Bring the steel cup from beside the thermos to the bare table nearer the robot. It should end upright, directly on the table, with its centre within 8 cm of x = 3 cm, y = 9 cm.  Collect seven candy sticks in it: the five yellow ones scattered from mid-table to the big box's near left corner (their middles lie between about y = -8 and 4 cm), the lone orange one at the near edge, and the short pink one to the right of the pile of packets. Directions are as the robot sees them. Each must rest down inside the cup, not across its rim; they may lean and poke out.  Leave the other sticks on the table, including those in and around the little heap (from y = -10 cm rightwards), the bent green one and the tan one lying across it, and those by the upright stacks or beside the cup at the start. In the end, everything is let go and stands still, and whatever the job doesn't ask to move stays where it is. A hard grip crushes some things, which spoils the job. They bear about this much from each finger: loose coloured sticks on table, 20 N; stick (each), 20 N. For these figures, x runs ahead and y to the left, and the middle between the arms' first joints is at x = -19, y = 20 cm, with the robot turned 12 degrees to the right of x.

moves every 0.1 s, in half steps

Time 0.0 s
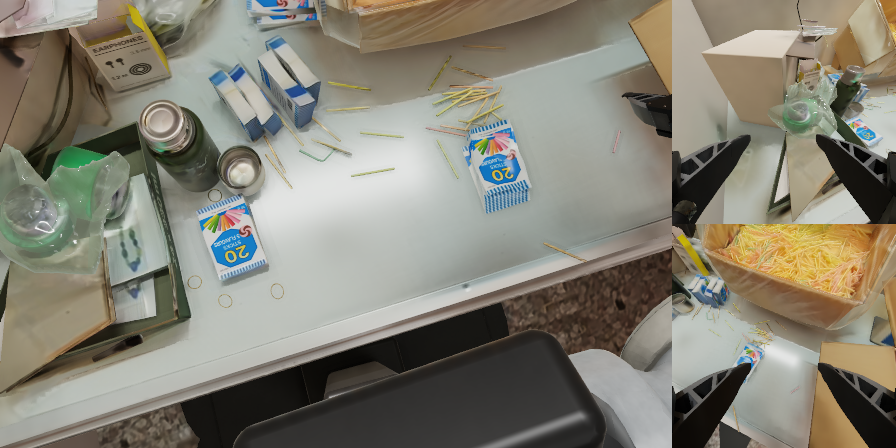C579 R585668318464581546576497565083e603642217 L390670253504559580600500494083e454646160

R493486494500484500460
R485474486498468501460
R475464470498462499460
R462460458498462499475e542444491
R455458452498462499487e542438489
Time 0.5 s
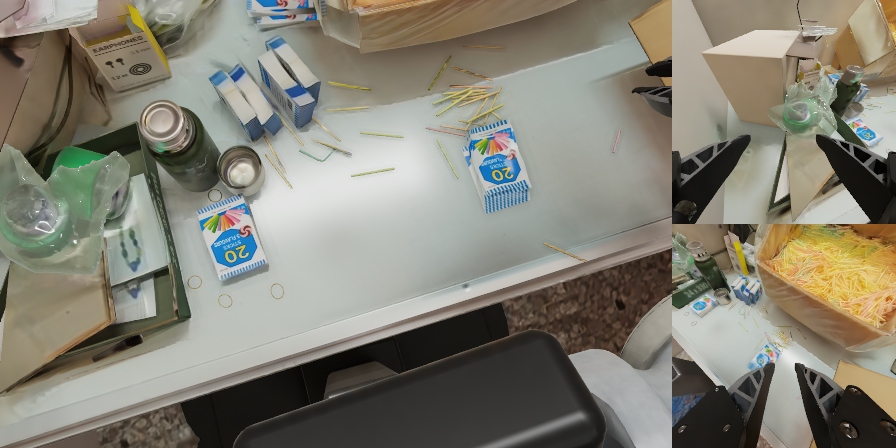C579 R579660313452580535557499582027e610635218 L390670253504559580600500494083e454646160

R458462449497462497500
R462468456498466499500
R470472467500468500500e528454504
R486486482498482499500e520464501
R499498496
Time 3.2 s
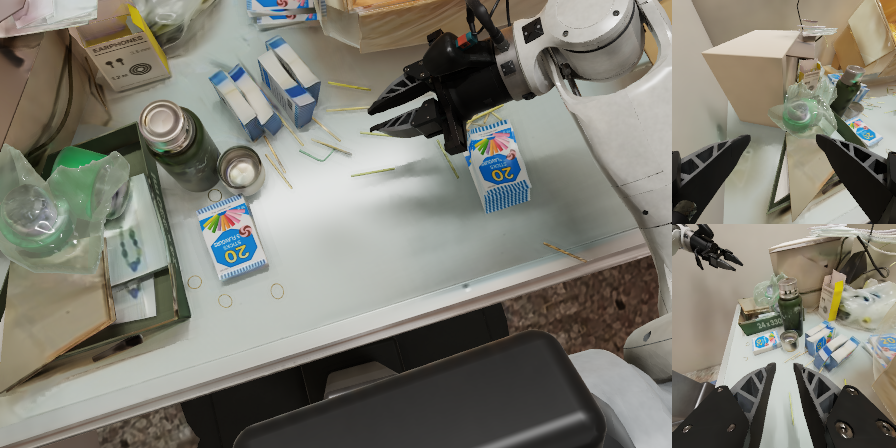C579 R506682310418554481490518598024e590654252 L390670253504559580600500494083e454646160

R373520473506464500500e444510576
R382520468509462496500e444502576
R392520464512462495500e446496574
R404522465515462492500e447488572
R418528465518462488500e447482571
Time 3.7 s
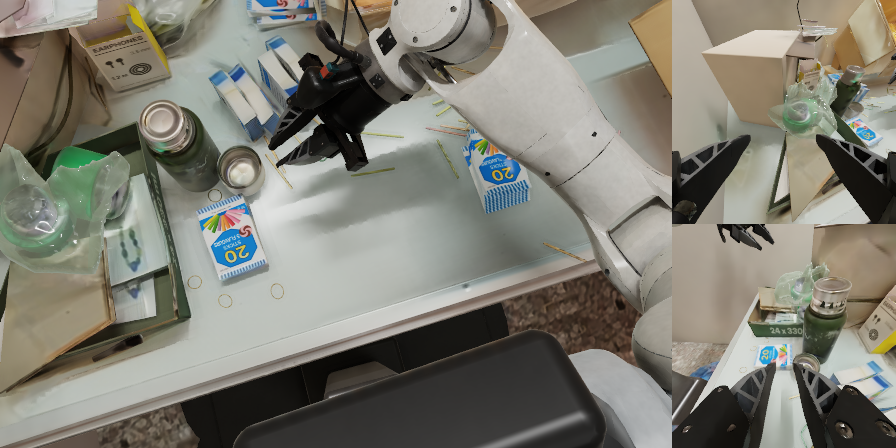C579 R480688302429559463462512592024e578655269 L390670253504559580600500494083e454646160

R434530469521464485500e450478567
R449534475521466483500e453474564
R461534485521468483500e455470558
R473536493523470484500e458468553
R482534499523474484500e464468548
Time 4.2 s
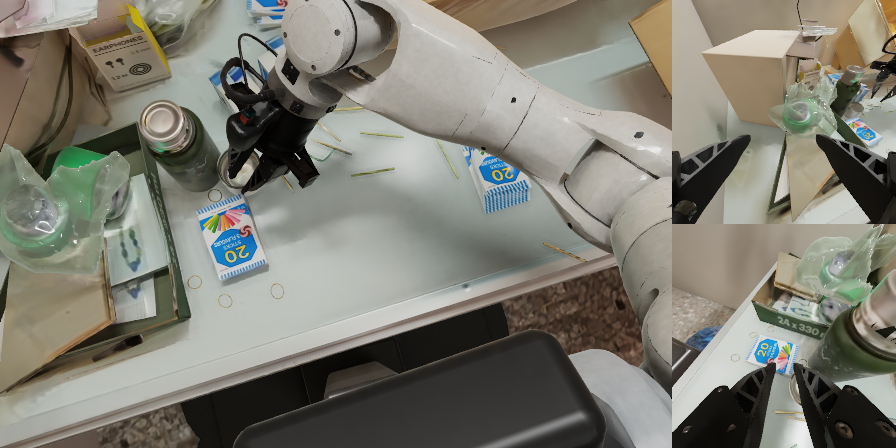C579 R468697297450575457438503578024e567648284 L390670253504559580600500494083e454646160

R492532506522476481500e465468542
R499530512521480483500e469468537
R502526515519482484500e475470530
R506522516516484488500e479474525
R504514516513488489500e485480519
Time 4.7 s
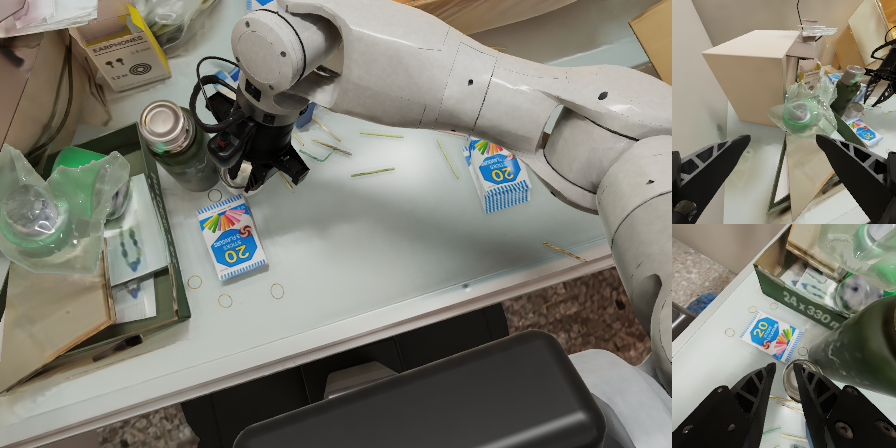C579 R468705300470588465425501566024e560641293 L390670253504559580600500494083e454646160

R505512514510492492500e490484514
R502506507507494496500e493490509
R501502504e499496504
hold
hold
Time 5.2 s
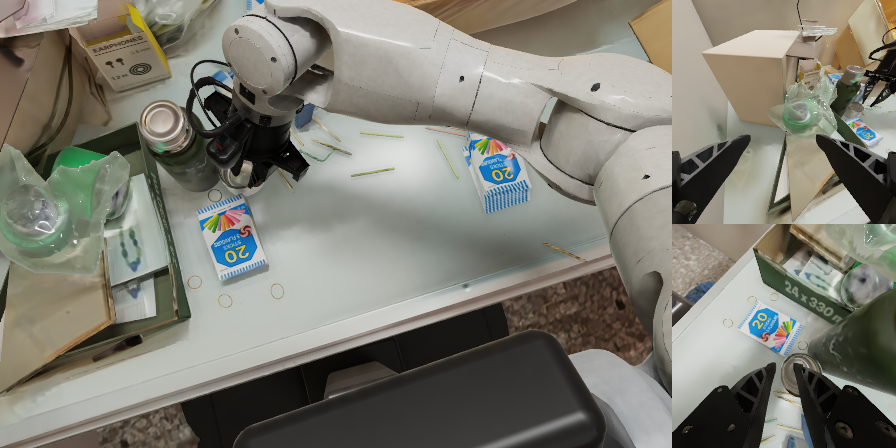C579 R469706301473591467423500564024e558639294 L390670253504559580600500494083e454646160

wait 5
R502522501e499504498
R507564504e493508494
R510578503e494508492
R511546499e497506495
R502510499
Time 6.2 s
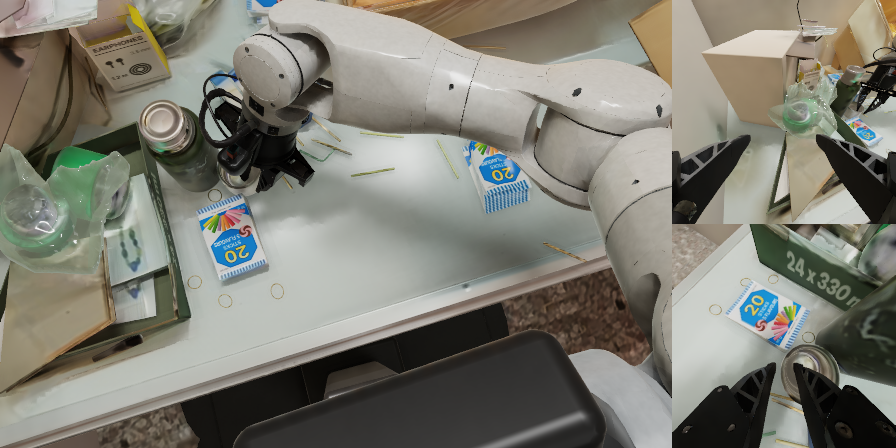C579 R470717302474591468423500563024e557640293 L390670253504559580600500494083e454646160

hold
hold
hold
R499500498499500502476
R499500498499500502476
R501500498500502500490
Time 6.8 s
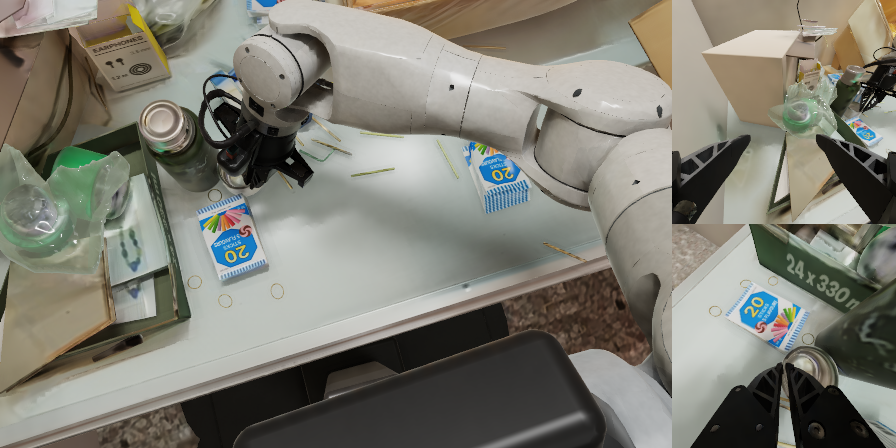C579 R469716302473591468423500564005e557640293 L390670253504559580600500494083e454646160

hold
hold
hold
R510474503
R520446503
R546434513
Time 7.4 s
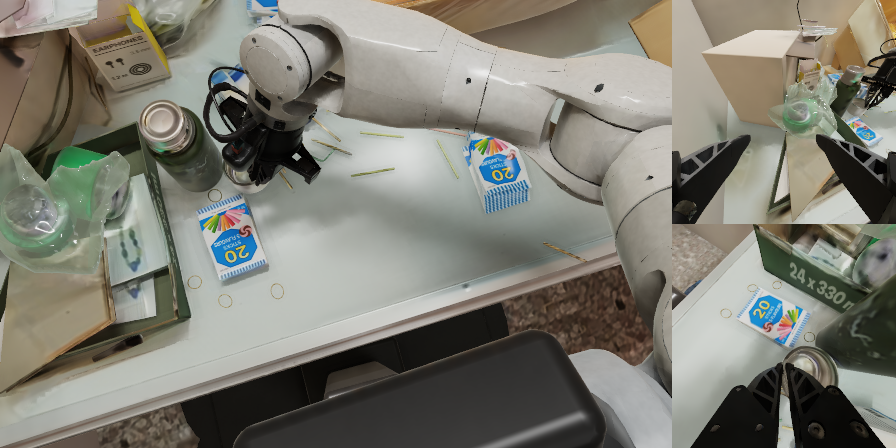C579 R472712302473591467423500564005e560639294 L390670253504559580600500494083e454646160

R570438517
R548466513e549472511
R512488503e514482510
hold
hold
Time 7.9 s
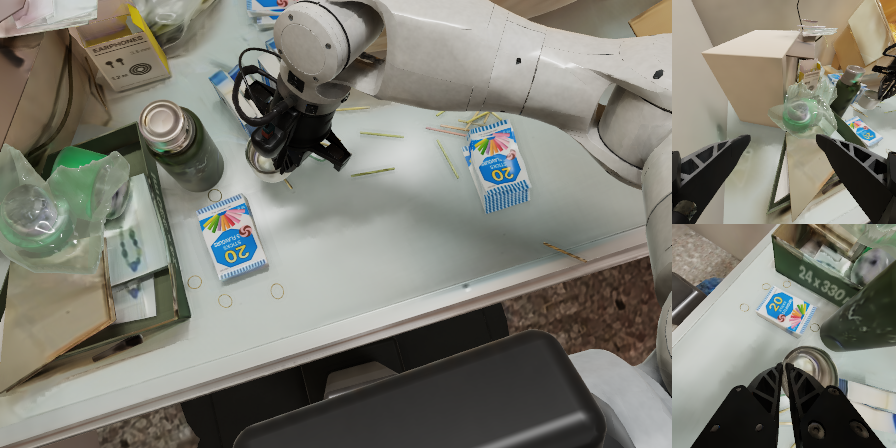C579 R481704304473591468423500564005e570634296 L390670253504559580600500494083e454646160

hold
hold
R514506494e513500497
R553528473e552500483
R599550440502500499496e596496466
R630554405e624486449
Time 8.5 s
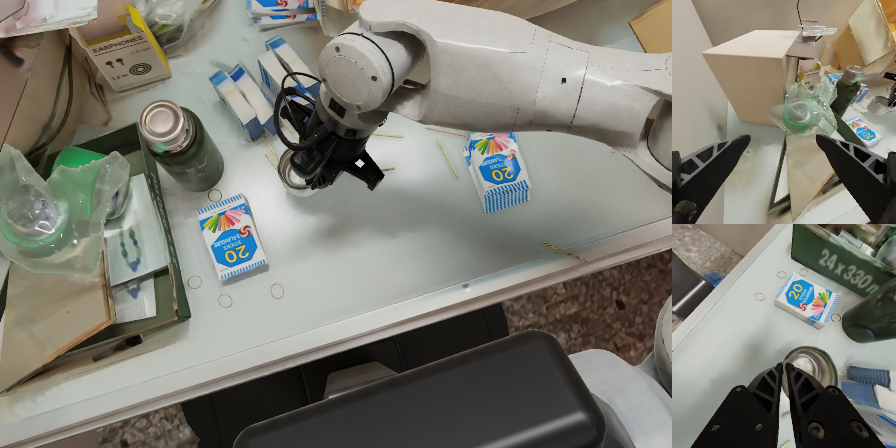C579 R494710297472591470424498565005e583633292 L390670253504559580600500494083e454646160

R630540382e622474442
R609522385494498498496e600468447
R569506415494496500496e562474463
R527500462e525488484
R505500489
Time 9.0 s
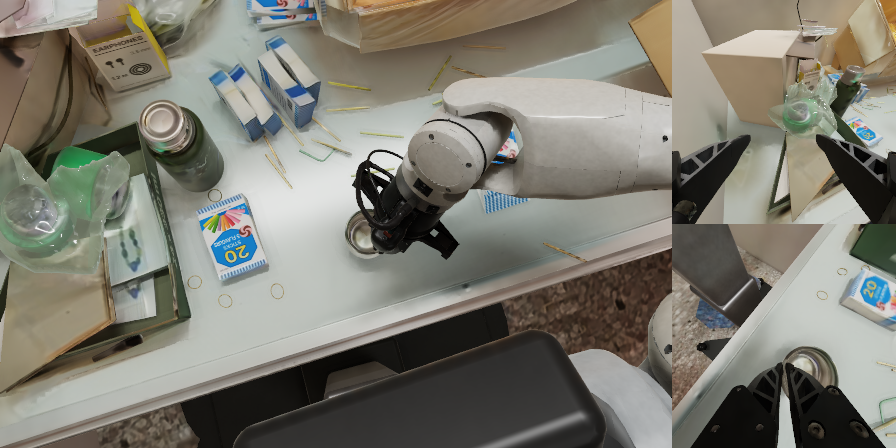C579 R513714279473591467423500564005e601627283 L390670253504559580600500494083e454646160

hold
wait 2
R501504498
R501504498
R500506500
R499506502
